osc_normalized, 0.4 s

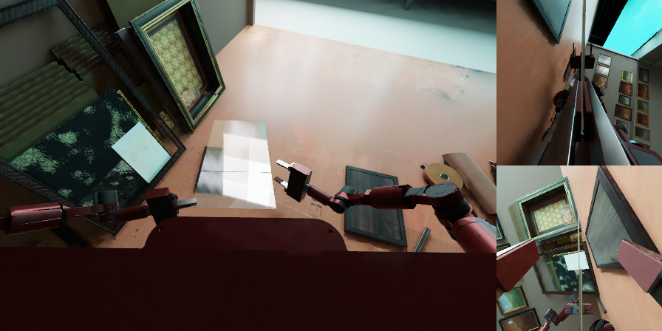R 596 -143 130, 67 71 -20, -29 0 -96, 92. L 413 204 185, 27 -96 -9, 30 -1 96, 2. Base. Camera 95 0 907, 56 -1 -83, 1 -100 1

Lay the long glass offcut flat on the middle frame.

[0.075, 0.081, -0.082, 0.017, -0.009, -0.002, -0.99, 0.000, 0.000, 0.000, 0.000, 0.000, 0.000, 1.00, 0.000, 0.000, 0.000]
